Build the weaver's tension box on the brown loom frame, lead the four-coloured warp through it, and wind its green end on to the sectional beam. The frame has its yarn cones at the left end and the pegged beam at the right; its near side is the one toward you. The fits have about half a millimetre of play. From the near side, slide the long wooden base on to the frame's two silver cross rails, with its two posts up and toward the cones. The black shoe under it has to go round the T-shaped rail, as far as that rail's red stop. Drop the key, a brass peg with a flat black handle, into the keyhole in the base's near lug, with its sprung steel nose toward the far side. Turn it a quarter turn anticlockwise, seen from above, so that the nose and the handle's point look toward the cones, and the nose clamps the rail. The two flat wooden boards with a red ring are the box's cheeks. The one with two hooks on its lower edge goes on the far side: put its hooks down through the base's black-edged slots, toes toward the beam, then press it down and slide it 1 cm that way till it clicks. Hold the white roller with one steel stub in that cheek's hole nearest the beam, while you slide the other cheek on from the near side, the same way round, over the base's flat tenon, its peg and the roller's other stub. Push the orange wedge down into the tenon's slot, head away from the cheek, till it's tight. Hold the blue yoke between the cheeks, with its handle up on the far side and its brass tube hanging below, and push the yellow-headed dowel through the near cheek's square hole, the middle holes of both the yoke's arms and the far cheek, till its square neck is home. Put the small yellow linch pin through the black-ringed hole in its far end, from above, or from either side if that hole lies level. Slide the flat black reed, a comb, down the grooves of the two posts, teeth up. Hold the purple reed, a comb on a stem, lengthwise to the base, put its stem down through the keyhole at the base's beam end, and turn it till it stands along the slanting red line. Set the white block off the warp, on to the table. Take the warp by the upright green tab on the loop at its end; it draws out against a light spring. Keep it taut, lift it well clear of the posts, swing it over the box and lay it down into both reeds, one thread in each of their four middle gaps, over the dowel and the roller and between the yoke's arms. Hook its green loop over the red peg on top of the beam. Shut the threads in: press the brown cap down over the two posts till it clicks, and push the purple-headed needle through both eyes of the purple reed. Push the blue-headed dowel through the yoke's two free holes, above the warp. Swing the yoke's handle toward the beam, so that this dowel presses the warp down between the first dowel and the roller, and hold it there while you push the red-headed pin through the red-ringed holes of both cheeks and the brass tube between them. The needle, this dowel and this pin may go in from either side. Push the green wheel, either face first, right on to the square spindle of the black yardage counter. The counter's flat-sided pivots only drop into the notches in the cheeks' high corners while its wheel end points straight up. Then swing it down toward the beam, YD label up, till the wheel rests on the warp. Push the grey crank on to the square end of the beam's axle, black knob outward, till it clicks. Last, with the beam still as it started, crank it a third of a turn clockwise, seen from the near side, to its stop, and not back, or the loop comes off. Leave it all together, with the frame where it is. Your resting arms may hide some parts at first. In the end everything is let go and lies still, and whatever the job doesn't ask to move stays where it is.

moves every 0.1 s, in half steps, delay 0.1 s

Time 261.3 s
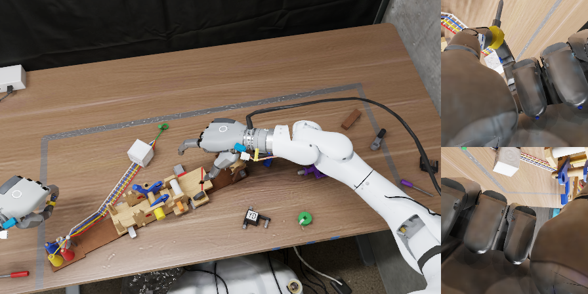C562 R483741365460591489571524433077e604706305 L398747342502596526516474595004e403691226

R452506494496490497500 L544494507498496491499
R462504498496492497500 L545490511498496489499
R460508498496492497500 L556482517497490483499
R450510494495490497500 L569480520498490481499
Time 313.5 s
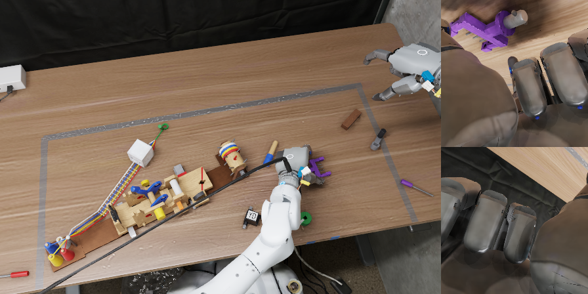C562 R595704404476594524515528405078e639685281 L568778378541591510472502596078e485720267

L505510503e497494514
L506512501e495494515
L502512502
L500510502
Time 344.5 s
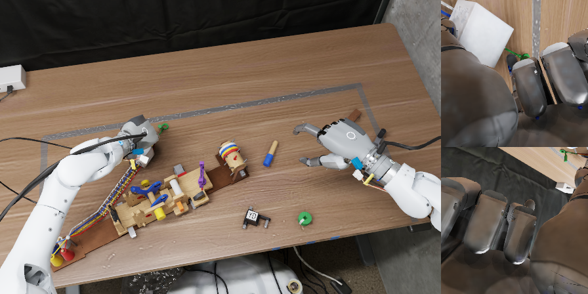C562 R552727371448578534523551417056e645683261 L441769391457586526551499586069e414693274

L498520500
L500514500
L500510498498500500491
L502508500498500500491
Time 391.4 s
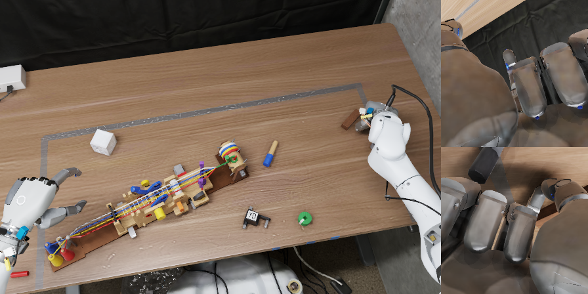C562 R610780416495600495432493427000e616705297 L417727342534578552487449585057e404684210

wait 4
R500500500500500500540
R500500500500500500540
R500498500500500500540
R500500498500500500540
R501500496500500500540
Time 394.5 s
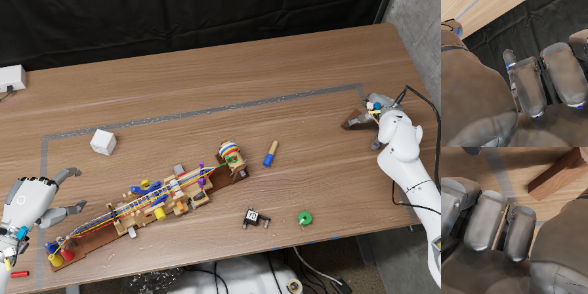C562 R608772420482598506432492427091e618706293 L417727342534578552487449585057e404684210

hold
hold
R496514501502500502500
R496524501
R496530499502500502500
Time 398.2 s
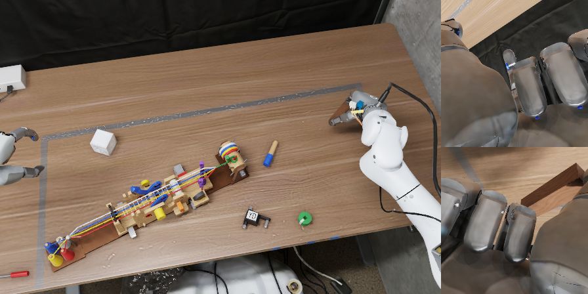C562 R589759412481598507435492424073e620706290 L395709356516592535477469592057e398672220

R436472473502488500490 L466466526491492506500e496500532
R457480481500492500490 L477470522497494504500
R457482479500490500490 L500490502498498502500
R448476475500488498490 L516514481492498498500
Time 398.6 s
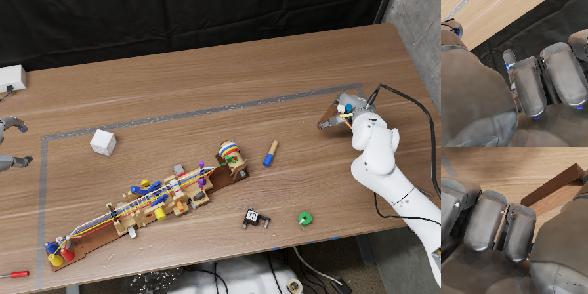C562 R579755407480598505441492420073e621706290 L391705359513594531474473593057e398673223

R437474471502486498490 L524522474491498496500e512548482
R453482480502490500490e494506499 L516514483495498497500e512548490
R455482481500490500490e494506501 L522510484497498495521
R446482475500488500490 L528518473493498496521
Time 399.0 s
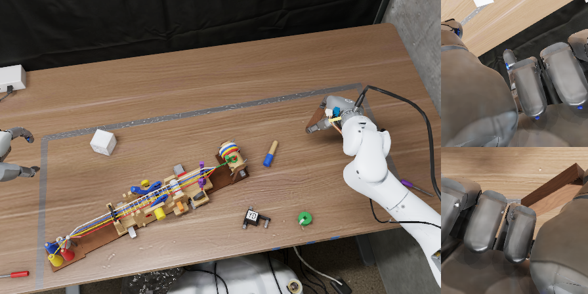C562 R569752402480598504447493415073e620706290 L394709355514595526472479594068e400679220

R432478472502484500490 L534530462489498496510
R453482480502488500490 L524522472491498496500
R455482481500488500490 L524522472491498496500
R446480477500486500490 L530528465489496496500
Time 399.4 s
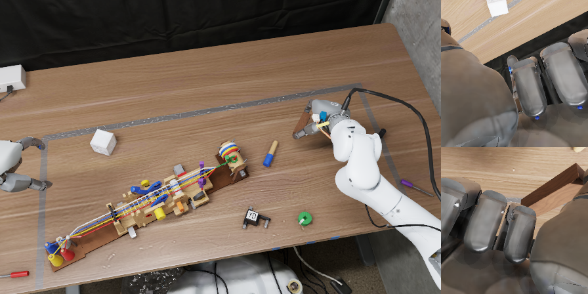C562 R558749397480598502455492411073e620707290 L400714349517597519470486594077e402683215

R432478472502484500490 L537536459487496493500e519526469
R453484480502490500490 L526524471491498496500
R453484480500488500490 L524522470493498496500
R446482477500486500490 L530528465489496496500
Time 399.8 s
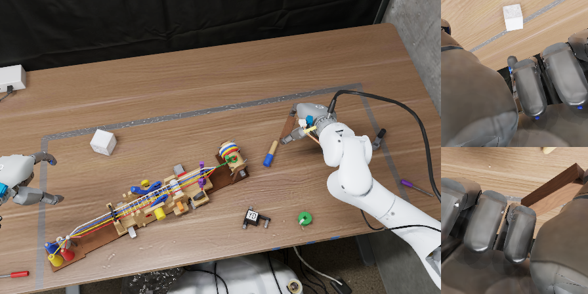C562 R547746392480598500463492407073e618707292 L405720342520597513468494594077e404686211

R432478472502482500490 L535538456487496495500
R451484480502488500490 L526524471491498496500
R453484480502488500490 L524522472491498496500
R444484476502486500490 L527526467489496496500
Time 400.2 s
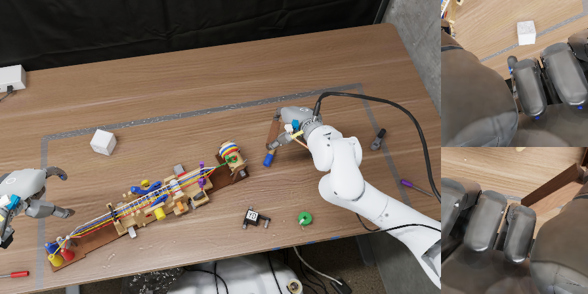C562 R537744387480598498472493404073e616707294 L411725335523597506465503594077e406688206

R430482472502482500490 L535534460489496496500
R451486480500486500490 L524524472493498496500
R453486480500488500490 L519518477493498496500
R444484476502486498490e475508513 L519518477493498496500
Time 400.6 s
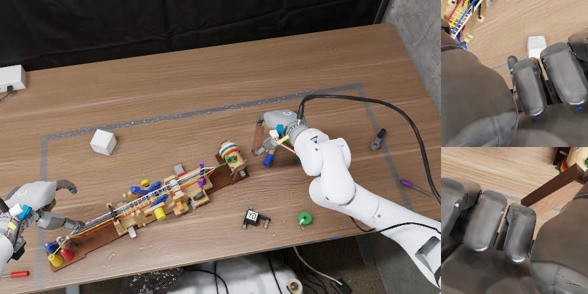C562 R527742382480598496481493402073e613707297 L416731329525597500463510592077e408689202

R429482469502482500490e471510514 L524522474491498496500
R449488477500486502490 L516516481494498499500
R453488480502488500490 L508508491
R444486476502486498490 L503502496
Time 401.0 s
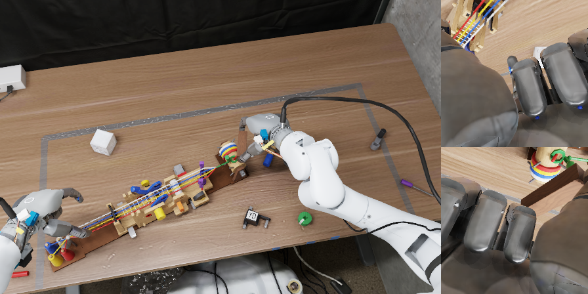C562 R516740377481598495491494401073e609708299 L419734326527596496462514592077e409689201

R429486469500482500490
R453488480500486500490
R455488483502488500490
R446488477502486500490
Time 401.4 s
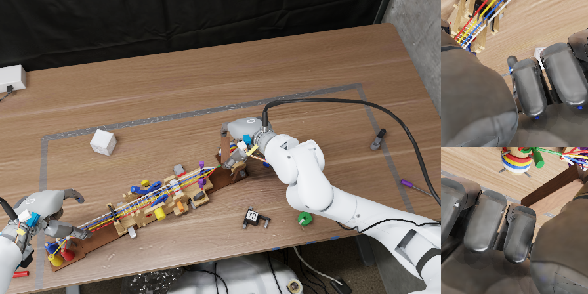C562 R505738372482598493501494400073e604709302 L419734326527596496462514592077e409689200

R431488470500482500490
R455490483500488500490
R455490483502488500490
R444490476502486498490
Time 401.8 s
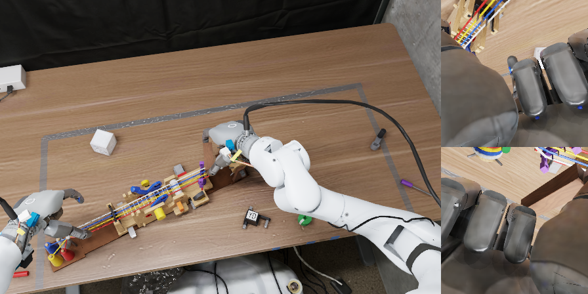C562 R494737367482598492511493401073e599709305 L419734326526596496462514592077e409689200

R431490470502482498490e464490527
R453492480500488500490e477488522
R454490485502490500490
R443490480502488500490
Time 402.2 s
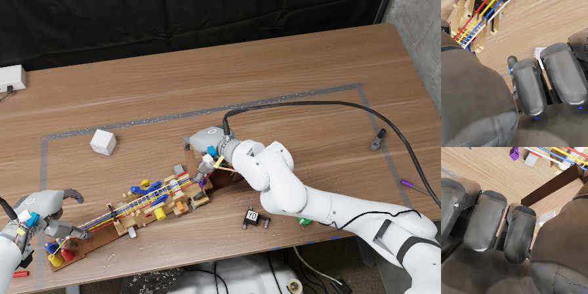C562 R483736362484598490520493402073e593708309 L419734326526596496462514592078e409689200

R431490470502482500490
R455494481502488500490
R455494483502490500490
R443496478500488500490
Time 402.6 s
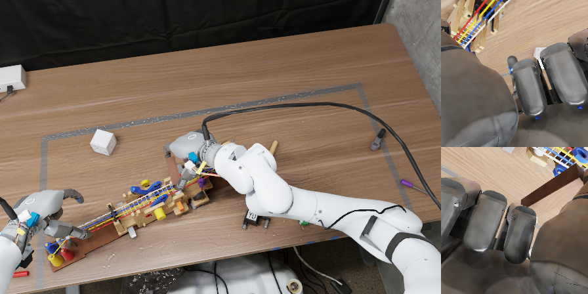C562 R473735357485598489529494405073e586708311 L419734326526596496462514592078e409689200

R430494472502484500490
R453494482502490500490
R455496481500492500490e469486514
R443498478500490500490e460486514
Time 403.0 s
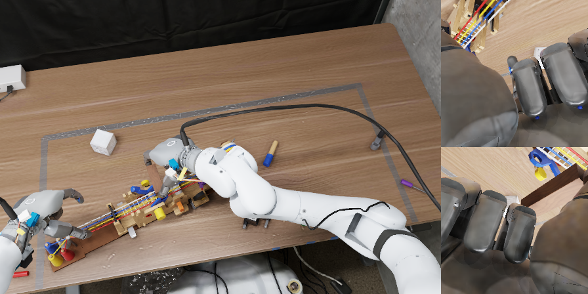C562 R462735351485598487537493407073e578707313 L419734326526596496462514592078e409689200

R432498474502486498490
R453498482502490498490
R455502483502494500490
R443506478502494500490
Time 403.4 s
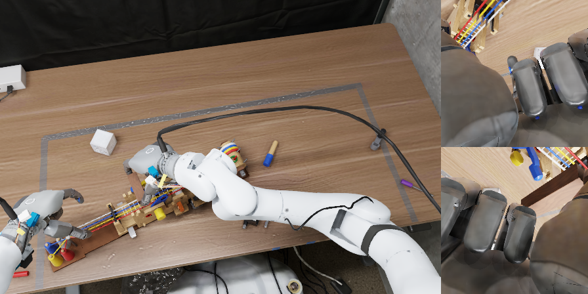C562 R451735347487598487543494410073e570705314 L419734326526596496462514592078e409689200

R433508468500492500490
R453504480500494500490
R458516485
R458528485
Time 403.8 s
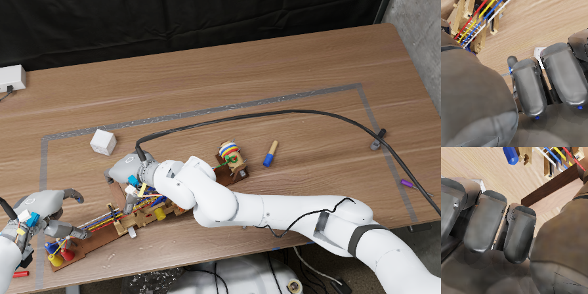C562 R440738342487598486547494412073e562705312 L419734326526596496462514592078e409689200

R457532479
R467528483
R483514492
R494516499
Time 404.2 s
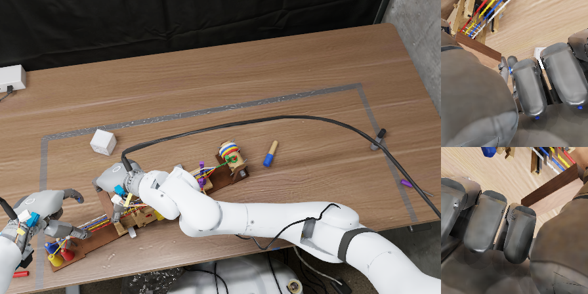C562 R434743338488598486547493412073e557705310 L419734326526596497462514592078e409689200

R499522504
R500524502
R500520500
R500518502
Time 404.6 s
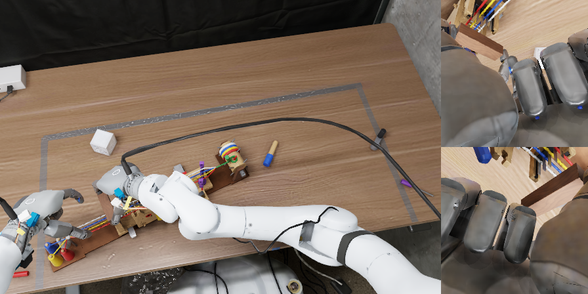C562 R433746339487598486547494412073e557707309 L419734326526596496462514592078e409689200

R500516500
R500516500
R500516500
R502510500
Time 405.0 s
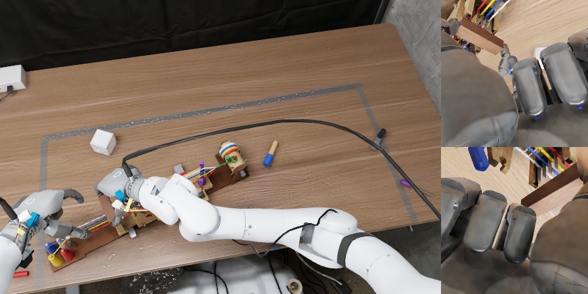C562 R433749339487598486547494412073e557707308 L419734326526596497462514592078e409689200

R502504500
hold
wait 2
R500506502502500500490
R500512500
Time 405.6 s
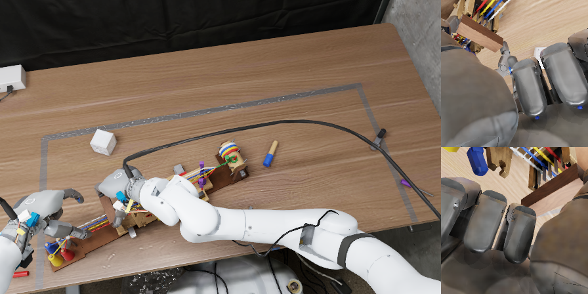C562 R433750339487598487547494412073e557708307 L419734326526596497462514592078e409689200

R502516498504500501490
R502518498
R502512498
R502504500
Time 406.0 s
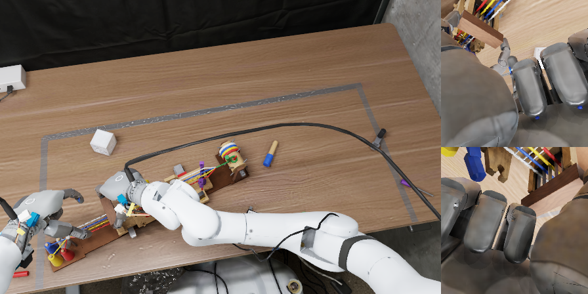C562 R433753338487598488547496412073e558709307 L419734326526596497462514592078e409689200

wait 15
R500502500
R502506500
R502508500
R500510500
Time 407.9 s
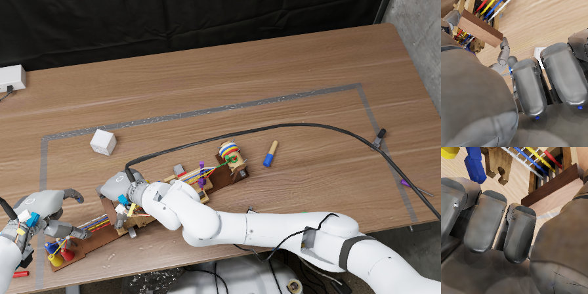C562 R434753339487598489547496412073e558709306 L419734326526596497462514592078e409689200

R498510498
R499508496
R501510496
R501510496
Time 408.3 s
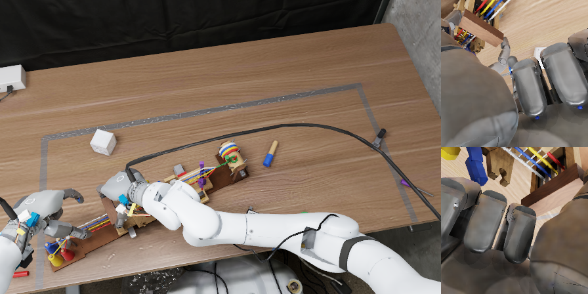C562 R433754339486598489547497412073e558709306 L419734326526596497462514592078e409689200

R501510494
R503510495
R503510495
R500500500500500500490
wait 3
R500498498
R500494498
R500494500
R500496500
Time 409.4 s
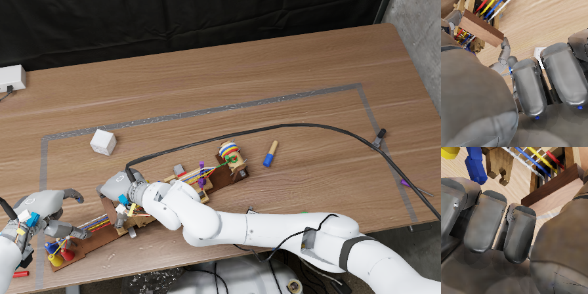C562 R433753339486598489547497412073e558709306 L419734326526596497462514592078e409689200

hold
hold
R501498496
R501498494498500502490
R501500494
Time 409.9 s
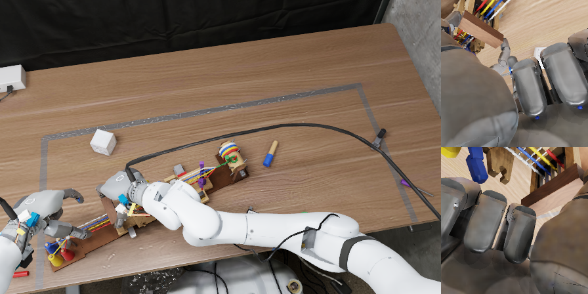C562 R433753339486598489547497412073e558709306 L419734326526596497462514592078e409689200

R501502496
hold
hold
hold
hold
R498500498
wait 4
R500502498
R500506498
R500508500
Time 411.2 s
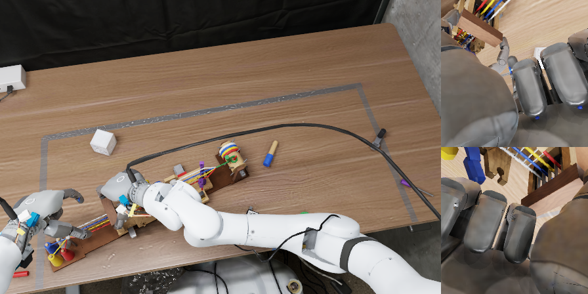C562 R433753338485598488547497412073e559710306 L419734326526596497462514592078e409689200

R502510500
R502510500
R502510498
R502508500
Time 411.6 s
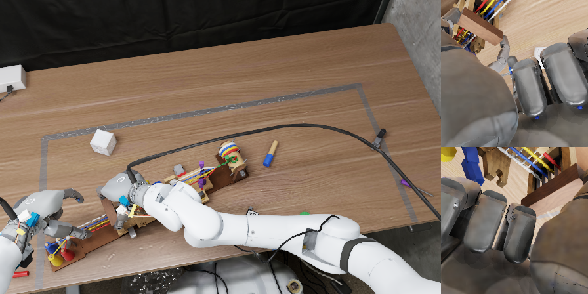C562 R433754338485598488547497412073e559710306 L419734326526596497462514592078e409689200

R502506500
R502504500
R500500500
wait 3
R500498500
R500494500
R500492500
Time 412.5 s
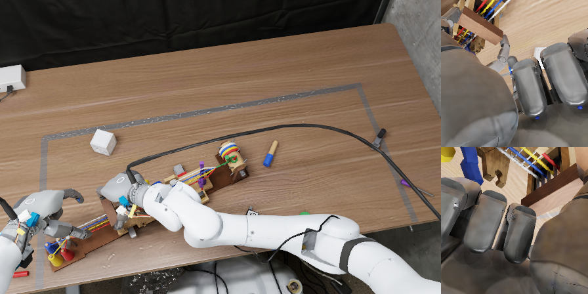C562 R433754338485598488547496412073e558710306 L419734326526596497462514592078e409689200

R500492500
R500494500
R500496502
hold
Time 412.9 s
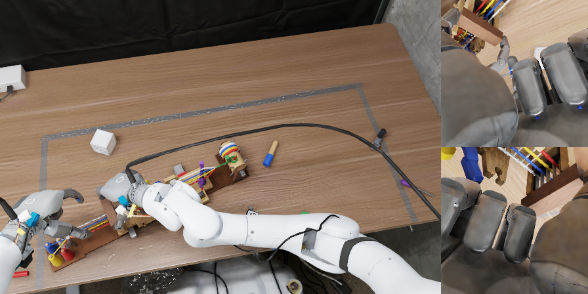C562 R433753338485598488547496412073e559710306 L419734326526596497462514592078e409689200

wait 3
R504502503
R505504503500500502490
R505504503
R504502501
hold
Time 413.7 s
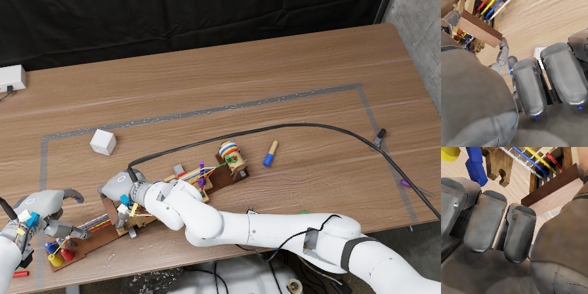C562 R434753339485598488547497412073e559710306 L419734326526596497462514592078e409689200

hold
hold
R500504500
R498506500
R500506498
